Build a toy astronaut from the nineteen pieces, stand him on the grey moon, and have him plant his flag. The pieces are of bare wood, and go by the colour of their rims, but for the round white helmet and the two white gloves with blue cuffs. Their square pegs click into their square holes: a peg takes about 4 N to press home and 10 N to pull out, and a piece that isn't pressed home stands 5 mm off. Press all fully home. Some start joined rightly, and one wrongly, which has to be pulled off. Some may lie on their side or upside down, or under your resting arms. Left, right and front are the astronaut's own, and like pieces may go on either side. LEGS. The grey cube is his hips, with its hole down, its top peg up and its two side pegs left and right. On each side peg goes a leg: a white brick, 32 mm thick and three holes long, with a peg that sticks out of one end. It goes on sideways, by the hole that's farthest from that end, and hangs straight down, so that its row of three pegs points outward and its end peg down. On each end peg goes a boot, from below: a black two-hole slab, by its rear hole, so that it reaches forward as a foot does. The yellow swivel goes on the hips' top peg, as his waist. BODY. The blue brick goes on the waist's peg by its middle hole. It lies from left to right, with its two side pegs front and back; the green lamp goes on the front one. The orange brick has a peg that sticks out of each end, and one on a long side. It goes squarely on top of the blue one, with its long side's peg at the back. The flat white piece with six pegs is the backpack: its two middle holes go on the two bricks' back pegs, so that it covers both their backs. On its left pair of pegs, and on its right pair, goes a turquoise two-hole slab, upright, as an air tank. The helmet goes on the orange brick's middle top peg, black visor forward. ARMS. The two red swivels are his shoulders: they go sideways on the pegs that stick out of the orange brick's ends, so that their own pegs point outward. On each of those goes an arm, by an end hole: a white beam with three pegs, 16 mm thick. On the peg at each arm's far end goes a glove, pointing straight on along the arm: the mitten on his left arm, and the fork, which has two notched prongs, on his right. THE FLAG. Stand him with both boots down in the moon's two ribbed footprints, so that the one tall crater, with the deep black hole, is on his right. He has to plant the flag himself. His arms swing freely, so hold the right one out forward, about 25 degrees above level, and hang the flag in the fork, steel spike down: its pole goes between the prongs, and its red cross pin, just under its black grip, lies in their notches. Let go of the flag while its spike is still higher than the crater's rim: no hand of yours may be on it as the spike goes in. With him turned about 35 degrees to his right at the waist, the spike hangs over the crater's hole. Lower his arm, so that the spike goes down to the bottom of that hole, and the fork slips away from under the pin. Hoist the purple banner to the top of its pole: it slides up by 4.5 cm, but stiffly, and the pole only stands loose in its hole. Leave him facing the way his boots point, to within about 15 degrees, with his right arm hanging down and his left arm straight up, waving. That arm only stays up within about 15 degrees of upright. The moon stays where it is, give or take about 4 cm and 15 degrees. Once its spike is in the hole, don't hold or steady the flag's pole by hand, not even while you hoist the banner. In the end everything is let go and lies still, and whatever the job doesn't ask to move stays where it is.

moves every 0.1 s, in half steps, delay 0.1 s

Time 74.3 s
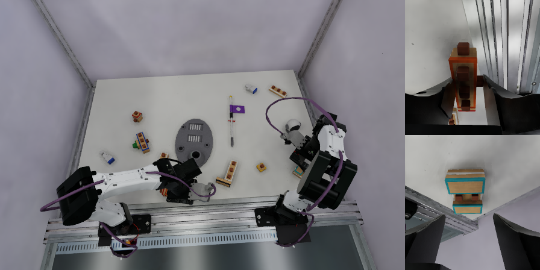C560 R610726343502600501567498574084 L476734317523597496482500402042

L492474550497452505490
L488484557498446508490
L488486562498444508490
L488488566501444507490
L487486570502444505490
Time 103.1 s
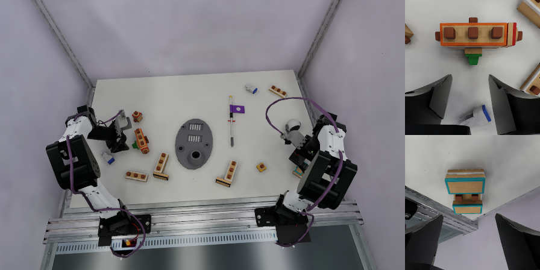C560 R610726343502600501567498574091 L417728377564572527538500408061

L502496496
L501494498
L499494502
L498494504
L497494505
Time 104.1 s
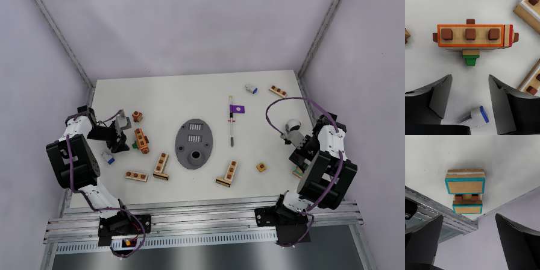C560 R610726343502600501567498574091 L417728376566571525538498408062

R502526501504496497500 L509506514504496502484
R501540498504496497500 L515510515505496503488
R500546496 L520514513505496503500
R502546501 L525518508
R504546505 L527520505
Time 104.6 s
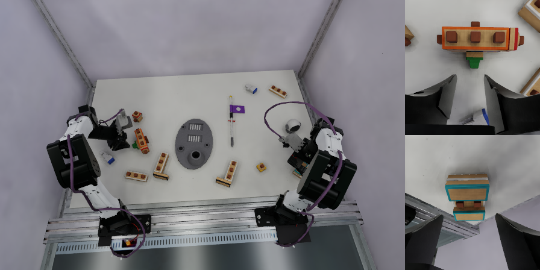C560 R609731342502600501567498574091 L418729378565571527540499408046

R503548504 L523518507
R502548501498496499500 L521518507
R501540498 L516516504
R501530498 L517518502
R502524496 L517522502
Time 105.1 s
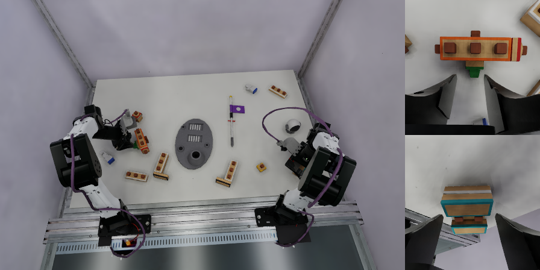C560 R610738342502600502567497575091 L422731380565571528540500408046

R500518496 L516522499
R501516494 L516522499
R500512496 L515524497
R499512493495498502500 L515526497
R497510492495498502500 L516526495
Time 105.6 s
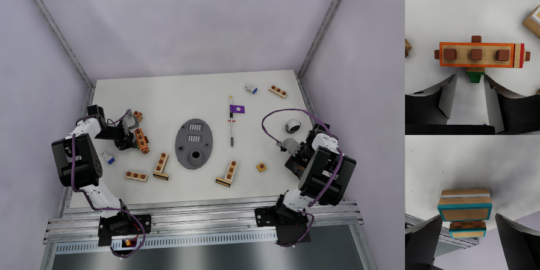C560 R610740343503600504566495575091 L424732380565570529540500408046

R497510492495498502500 L516526495496500503500
R499508493 L513524493
R498506495 L513524493
R500504496 L511524492
L511524492
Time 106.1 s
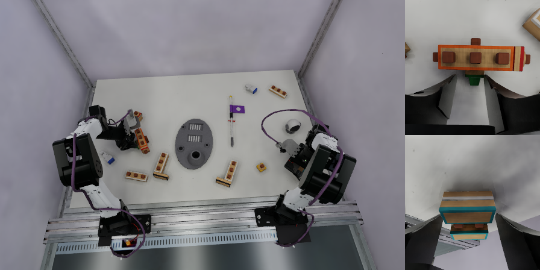C560 R610741342502600501566498575091 L424733381565570529541500409046

L511524492
L511524492
L511524492
L505518494
L491504504
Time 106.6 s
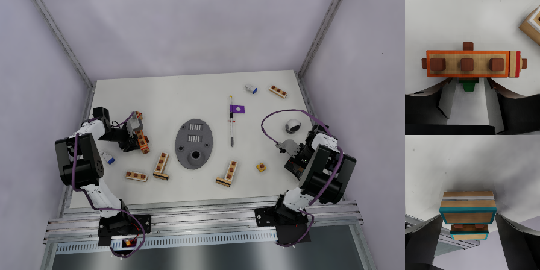C560 R610741342502600501566498575091 L427736379566571526539498408046

L486496506
L489494503
L493494501
L495494502
L495494502
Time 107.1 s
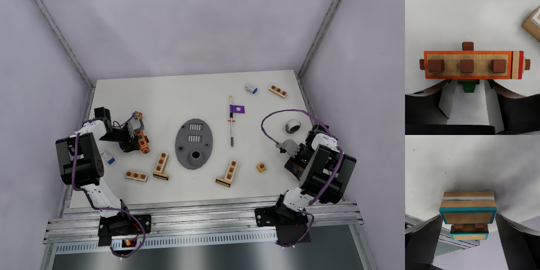C560 R610741342502600501566498575091 L427737380565572527539499408046

L495494502
L497494501
L499494502
L502494501
L501494503
L501494503
L500494504
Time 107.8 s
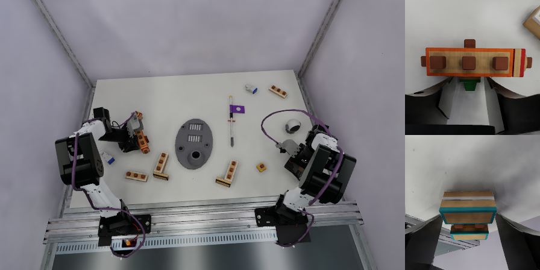C560 R610741342502600501566498575091 L426737380564572527540499408046

L502496501
hold
hold
R500500500500500500460 L503498499500500500460
R500500500500500500460 L503498499500500500460
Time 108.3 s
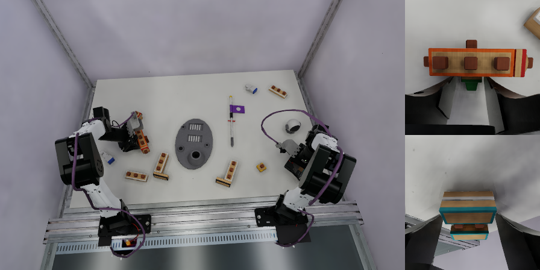C560 R610741342502600501566498575086 L426736380564572528540500408040

R500500500500500500460 L502498501500500500466
R500500500500500500460 L502498501500500500470
R500500500500500500460 L502498501500500500470
R500500500500500500460 L502498501500500500470
hold
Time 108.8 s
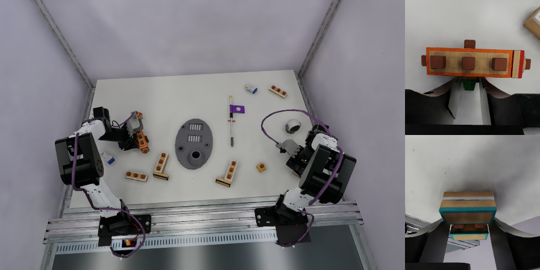C560 R610741342502600501566498575063 L426736380564572527540499408030

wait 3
R495476493496500503490 L500474496498500499490
R490452484494502503490 L501450489496500500490
R488432498500508504490 L507428495497498496490
R487414516509514505490 L512414502501496494490
R473426535518524509490 L540428496497498487490
R450448540520532517490 L568446486492502480490
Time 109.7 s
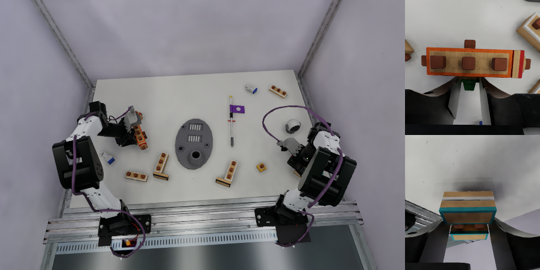C560 R609735341501600500568500574063 L426727381563572529542499409030

R440470534516530522490 L580464481489504478490
R431476534514530525490 L591464477487506473490
R431472541516532526490 L592456478490504472490
R432470544516532526490 L592450478491504470490
R429466546516532526490 L598446472491506469490
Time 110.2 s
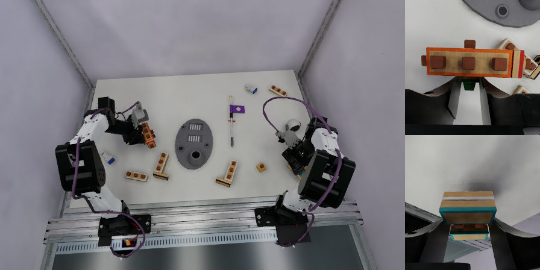C560 R599733345490599505578504562063 L438721377569569522540489409030

R428466544515532528490 L598446467490508468490
R425464545514532530490 L598450463487508469490
R424460542513532531490 L596452457484510469490
R423456544512532533490 L595450452483510468490
R422456543510532532490 L592450448481510468490
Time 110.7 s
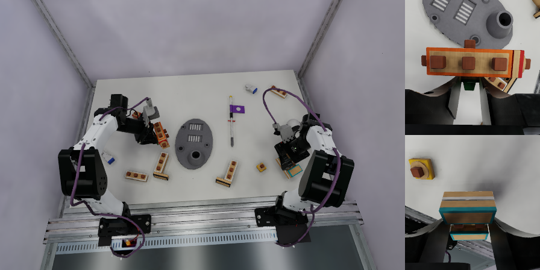C560 R588731349478597510586515548063 L454713372577562515535480408030

R419452539509530534490 L589448445480512469490
R417450538507528535490 L588448439478512468490
R417448538506528537490 L585450436477514470490
R417444538504528536490 L581448431476514472490
R417442534503528538490 L576448427476516472490
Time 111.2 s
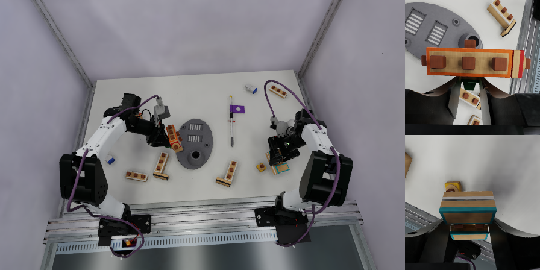C560 R576729351466593513589528536063 L467706364583555505527468409030

R416442531501526537490 L573450425474516473490
R418438528499524538490 L568450420473516475490
R416434527498524539490 L566452417470518475490
R419432526498522539490 L562452415470518475490
R413428520494522542490 L560452414471520478490
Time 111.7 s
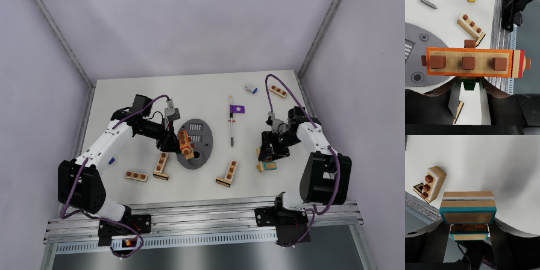C560 R564725353453587513587544521063 L480698353588547493517455412030

R409424518491522543490 L558454415473520479490
R418426519493520539490 L550460429478518482490
R415418517490520542490 L549468453486516484490
R412412513486520545490 L550476474491512486490
R426418516492516537490 L540484489496510487490
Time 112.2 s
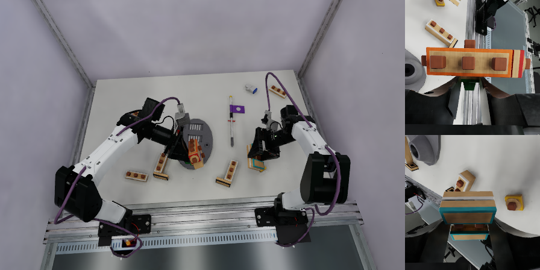C560 R552719352440579510580560504063 L489690339589540479506443418030

R425414511489514539490 L529486497497508487490
R422408507485516542490 L518490505499506488490
R413396502478514547490 L513492505501506489490
R409390498474514550490 L513492505502506488490
R411384494470512550490 L513492505502506488490
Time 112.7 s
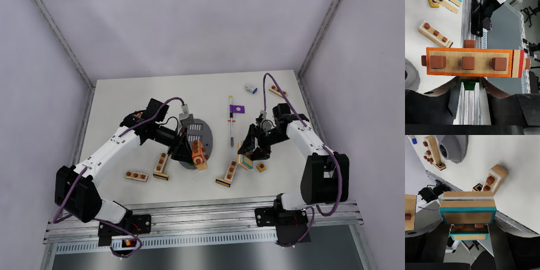C560 R539711351427568504567573484063 L492689337589539476505441420030

R415382490465510550490 L513494505501506489490
R421380486464508547490 L510498503499504493490
R425378484463506546490 L506502501
R431378480461504545490
R439380479462502543490
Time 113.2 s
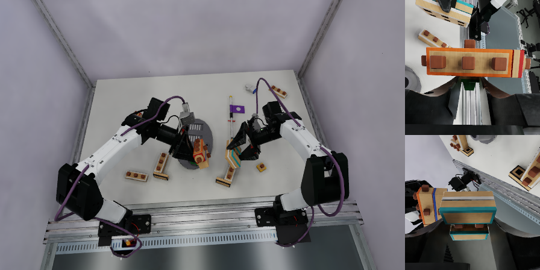C560 R526700347416553493551576460063 L494688338590535475500441419030

R454394485474500538490 L497502496
R458398494481500533490 L497504496
R462404500486500531490 L497504496
R462408503492498529490 L497504496
R465422498498496526490 L497504496
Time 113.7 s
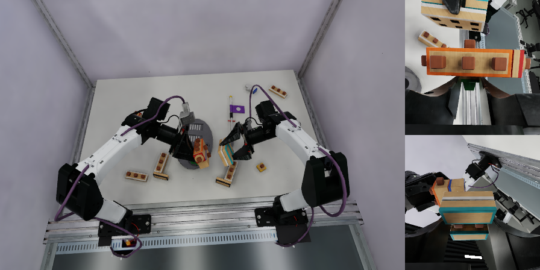C560 R519691345410541486541571443063 L494688339591534475499442419030

R471434492504496522490 L497504496
R472442488507494522490 L497504496
R477448484508494520490 L497504496
R479458480504492518490 L497504496
R481468476503492515490 L497504496
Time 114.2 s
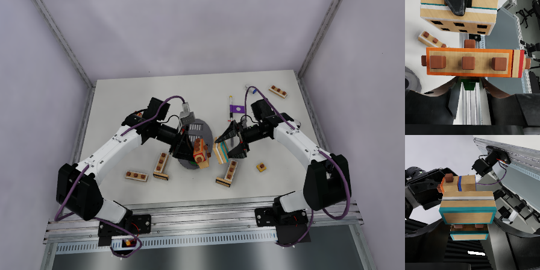C560 R514687345408537485539571441063 L494688338591534475499442419030

R482468477503492515490 L497504496
R487466482503494515490 L499504497
R493464487506494514490
R496464491506494514490
R497464489506494514490
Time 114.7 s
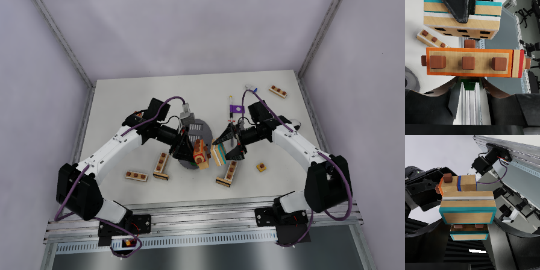C560 R512688343408537484539570440063 L494688338590534474499441419030

R497464489506494514490
R497466489506494514490
R496472491505496512490
R497482496503498506490
R498492499
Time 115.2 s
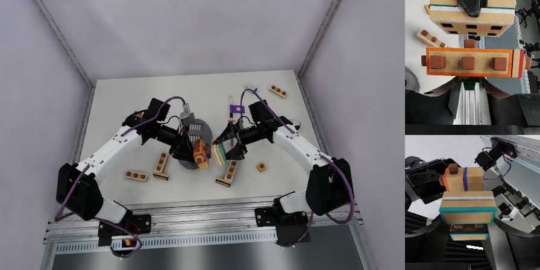C560 R512684342407532483536574443063 L494688338590534474499440420030

hold
hold
hold
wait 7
R495504506500498500490
R489506508500496500490
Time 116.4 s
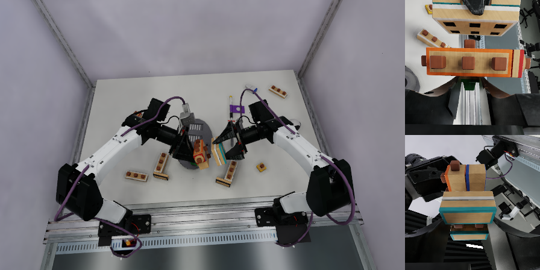C560 R512683342406531483535574443063 L494688338590535474500441419030

R485508512502494501490
R485506515
R484506514
R484504510
R483504507
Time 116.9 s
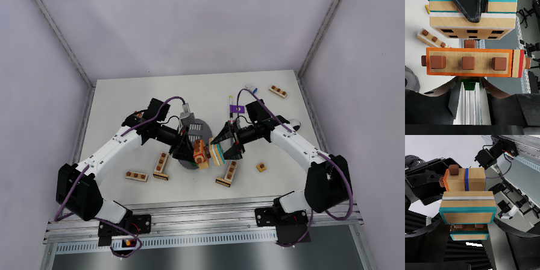C560 R510684342407531480537574444063 L494688338590535474500441419030

R487506507
R494508508
R498510508
R499512506
R499512506
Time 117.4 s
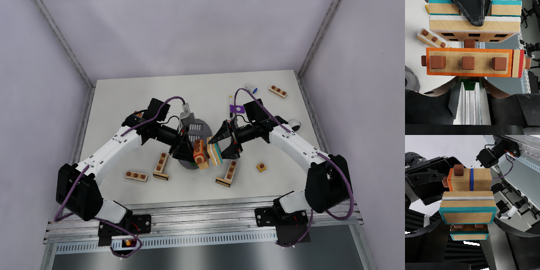C560 R508683342407530480536576446063 L494688338590535474500441419030

R499512506
R499512506
R500512504
R500512504
R501508503
R500506500
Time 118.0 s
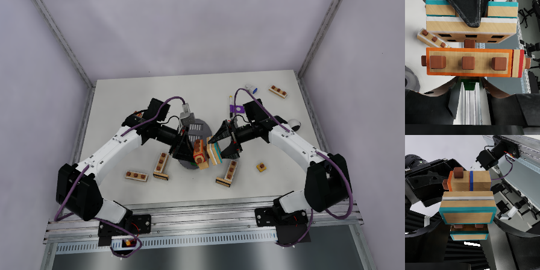C560 R508684343407530480536576445063 L494688338590535474500441419030

R500504500
hold
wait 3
R498502499
R496506498
R492506498
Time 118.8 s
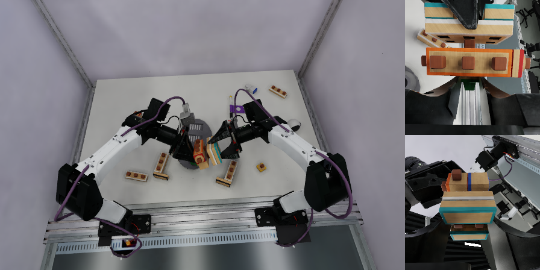C560 R508685343407531480536575445063 L494688338590535475500441419030

R490504497
R488500498
R488500498
R490498497
R490498497 L500496500
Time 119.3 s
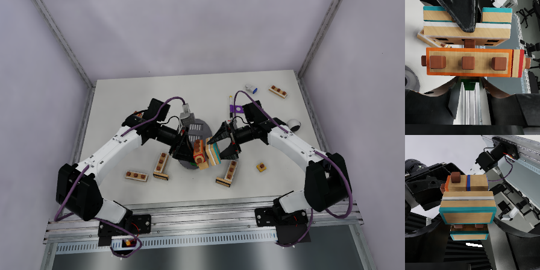C560 R507686343407530481536574444063 L494689338590535475501440420030

R493498496 L502494501
R493498496 L502494501
R493498496 L502494501
R493498496 L501494503
R495498497 L503494504
